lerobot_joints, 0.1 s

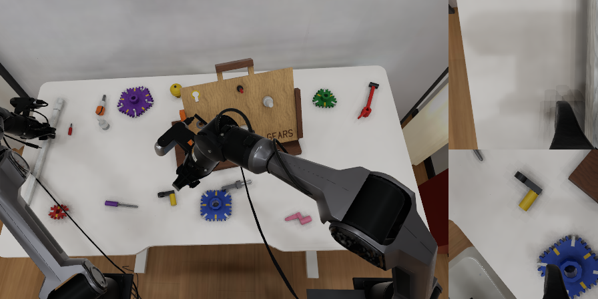R joints 54 119 -96 10 53 0, 259 108 201, 4 33 -94, 77 -61 -19, 38. L joints 39 155 -128 -14 54 51, 461 631 20, 27 0 -96, -7 -100 -2, 35. Camera 14 -10 873, 41 6 -91, 2 -100 -6
{"right_j1.pos": 54.1, "right_j2.pos": 118.6, "right_j3.pos": -95.9, "right_j4.pos": 9.9, "right_j5.pos": 53.2, "right_j6.pos": 0.4, "right_grip.pos": 38, "left_j1.pos": 39.4, "left_j2.pos": 155.4, "left_j3.pos": -128.2, "left_j4.pos": -14.3, "left_j5.pos": 53.8, "left_j6.pos": 50.7, "left_grip.pos": 35}

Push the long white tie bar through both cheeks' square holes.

{"right_j1.pos": 54.1, "right_j2.pos": 118.6, "right_j3.pos": -95.9, "right_j4.pos": 9.9, "right_j5.pos": 53.2, "right_j6.pos": 0.4, "right_grip.pos": 38, "left_j1.pos": 38.9, "left_j2.pos": 155.7, "left_j3.pos": -128.9, "left_j4.pos": -14.1, "left_j5.pos": 54.0, "left_j6.pos": 49.6, "left_grip.pos": 0}
